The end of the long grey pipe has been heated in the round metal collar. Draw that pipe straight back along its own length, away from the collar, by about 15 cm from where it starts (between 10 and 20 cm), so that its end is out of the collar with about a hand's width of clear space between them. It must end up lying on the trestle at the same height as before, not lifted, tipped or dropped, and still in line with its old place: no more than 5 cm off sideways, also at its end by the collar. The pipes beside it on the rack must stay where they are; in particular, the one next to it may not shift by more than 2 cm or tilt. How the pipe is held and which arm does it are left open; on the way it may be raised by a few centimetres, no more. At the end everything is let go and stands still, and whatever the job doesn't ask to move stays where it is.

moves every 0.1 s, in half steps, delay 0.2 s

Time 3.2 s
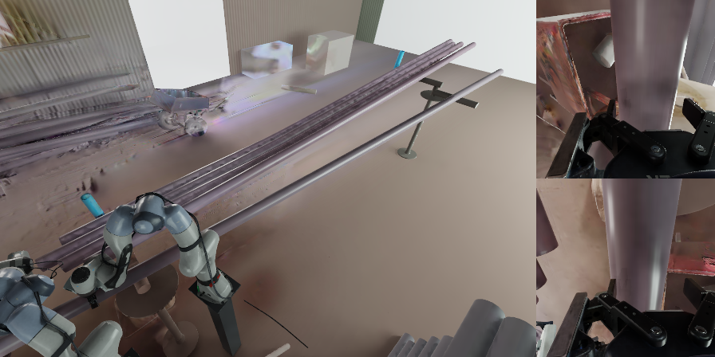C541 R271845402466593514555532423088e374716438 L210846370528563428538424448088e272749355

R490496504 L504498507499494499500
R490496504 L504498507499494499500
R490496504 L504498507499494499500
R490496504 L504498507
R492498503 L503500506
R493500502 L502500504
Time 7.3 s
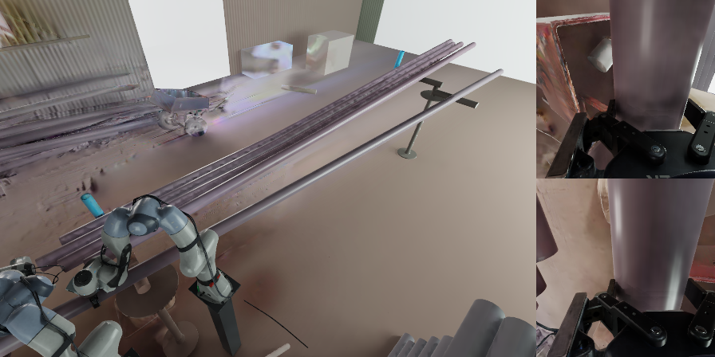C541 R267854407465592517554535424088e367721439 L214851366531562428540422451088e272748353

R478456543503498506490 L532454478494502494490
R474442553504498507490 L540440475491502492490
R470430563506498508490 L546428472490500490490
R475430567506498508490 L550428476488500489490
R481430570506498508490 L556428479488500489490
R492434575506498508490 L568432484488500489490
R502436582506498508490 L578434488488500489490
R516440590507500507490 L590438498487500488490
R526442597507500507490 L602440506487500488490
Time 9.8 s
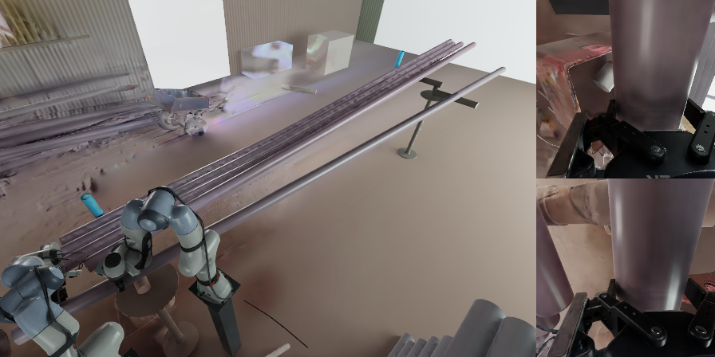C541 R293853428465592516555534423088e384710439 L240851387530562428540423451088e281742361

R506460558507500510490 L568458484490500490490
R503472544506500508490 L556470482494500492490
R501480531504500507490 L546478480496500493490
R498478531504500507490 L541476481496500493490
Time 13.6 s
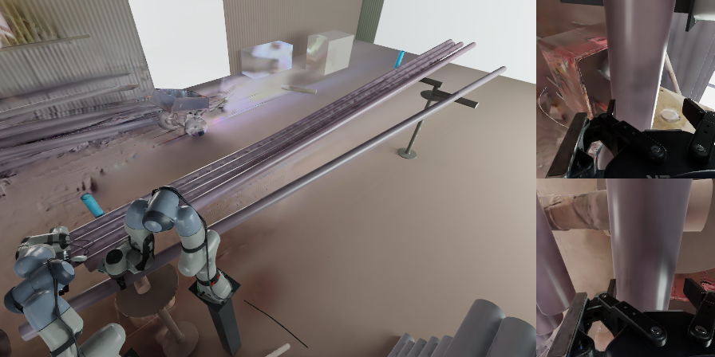C541 R296846427465593515554533423088e392707435 L238836403518563424542425448088e287743369

R528468499 L452476513487516505500
R525470497 L455474515489516503500
R524472498 L461472515489516503500
R523476499 L466476512489514503500
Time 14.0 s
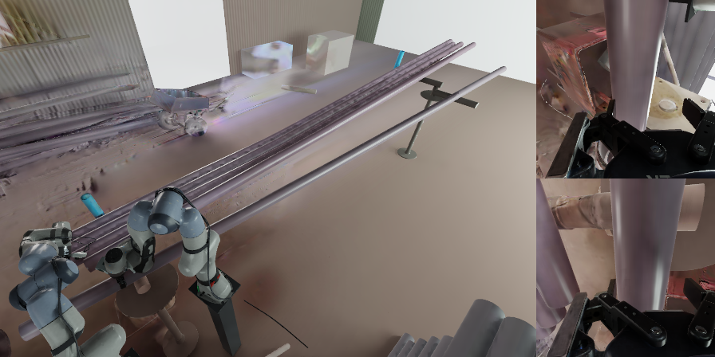C541 R298843426466593515555533423088e398705432 L235832405513561422542425448088e288744372

R523476502 L468478511489512503500
R521476504 L469480509489512503500
R521476504 L466480509489512503500
R521476507 L466478509489514503500
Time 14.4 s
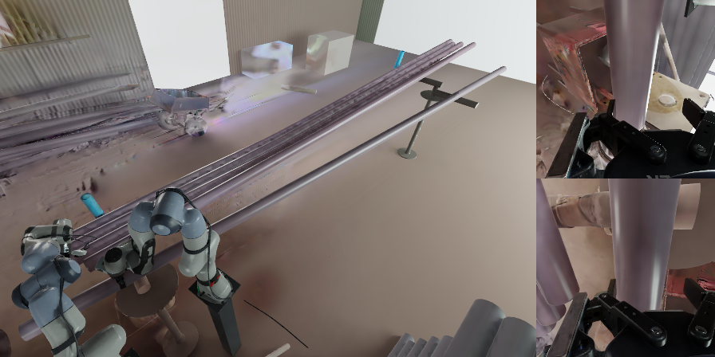C541 R298841425466593515555533423088e400705431 L234830407511561421542425448088e289745373

R521478507 L468482508487512502500
R521480509 L472484506489510500500
R520482511 L475490503490510502500
R520484514 L475492501490510502500
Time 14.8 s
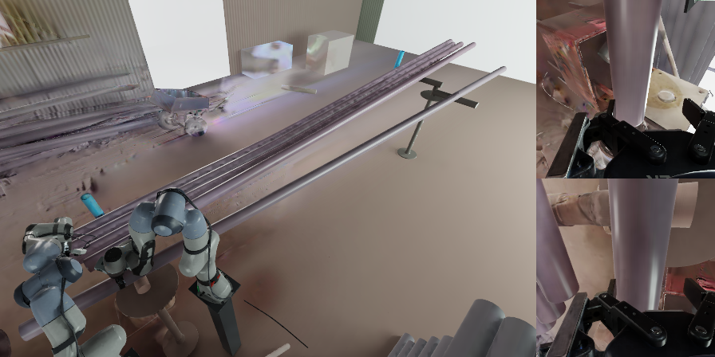C541 R298840424465593515555533423088e401704430 L233828408509560420541425448088e289746374

R520486514 L474492498490510502500
R519486512 L474492498490508502500
R520486511 L476492499492508500500
R520486511 L476490499492508500500
R520486511 L476490499492508500500
R520486511 L477490501492508500500
R519486512 L477492501492508500500
R516484510 L477492501492508500500
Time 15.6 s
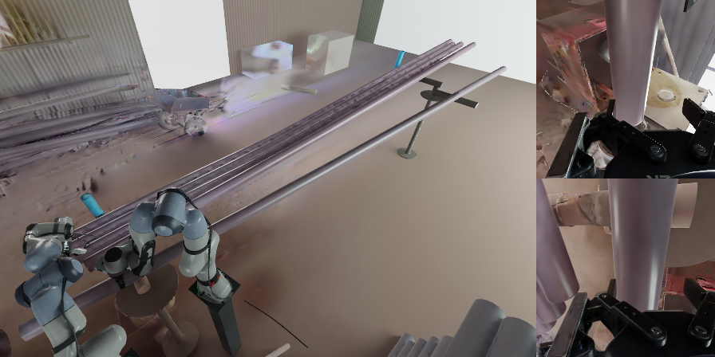C541 R299840425466593515555533423088e402704429 L232829408509560420542425448088e289747374

R510486507 L477492501492510500500
R506488503 L477492501492510500500
R503492503 L477492501492508500500
R501494501 L477492501492508500500
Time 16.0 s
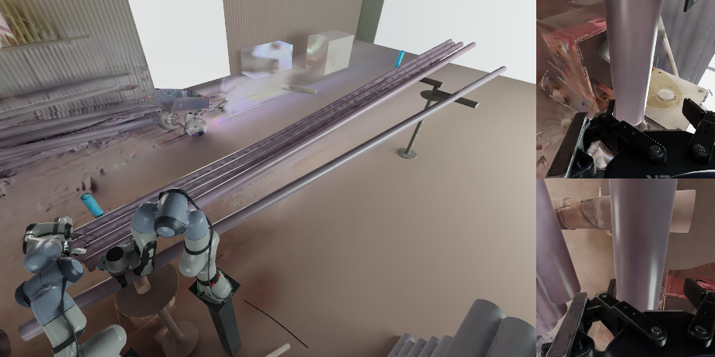C541 R300839426465592516555534424088e404704428 L232829408509560420541425448088e289747374

R501496501 L477492501492508500500
R501496501 L477492501492508500500
R501494501 L477492501492508500500
R501494501 L479492499492508500500
R501494501 L480494500493508502500
R501494501 L485494505496506502500
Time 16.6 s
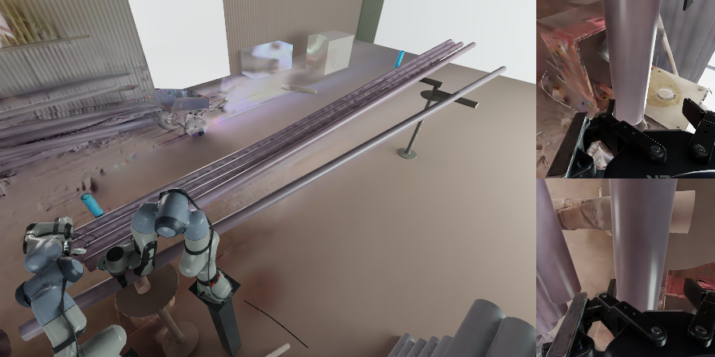C541 R301839426465592516555534424088e404704428 L232828407508558419540424449088e289747375

R501494501 L487492505
R501494501 L487490502
R500496500 L487490502
L487490502
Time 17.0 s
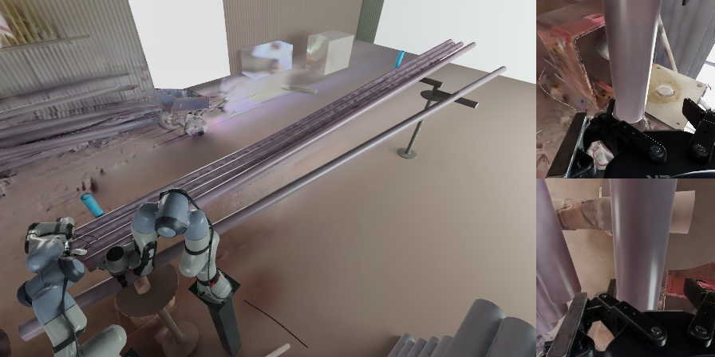C541 R301838426465592516555534423088e405704428 L231829408507557418539423449088e289749376

L487490502
L489490500
L489490500
L489492500
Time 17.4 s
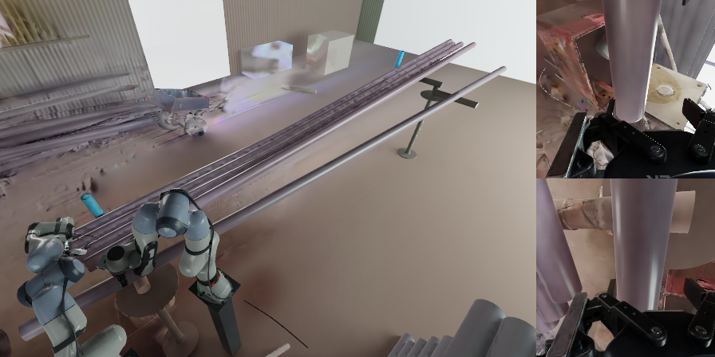C541 R301838426464592515555534424088e406704428 L231829408507557418539423449088e289749376

L489492500
L489492500
L489492500
L489492500
L490492502
L494494503
L497498503
hold
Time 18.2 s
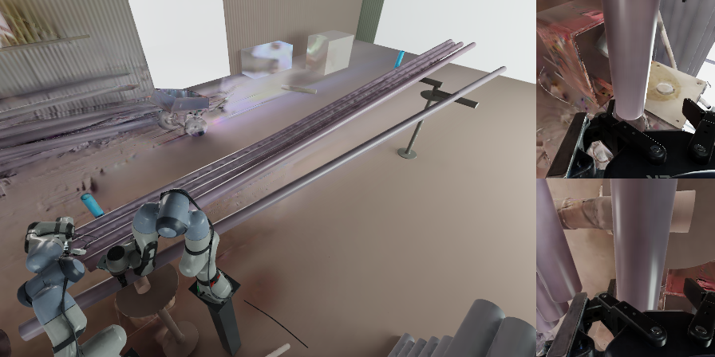C541 R301838426464592515555534424088e406704428 L230828408506557418539423449088e289749376

hold
hold
hold
hold
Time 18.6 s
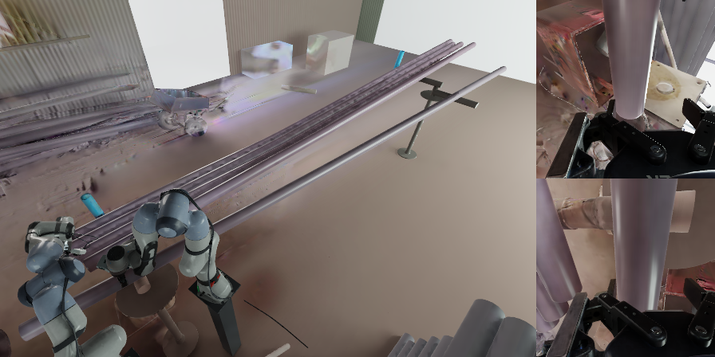C541 R301838426464592515555534424088e406704428 L230828408505557418539423449088e289749376

done
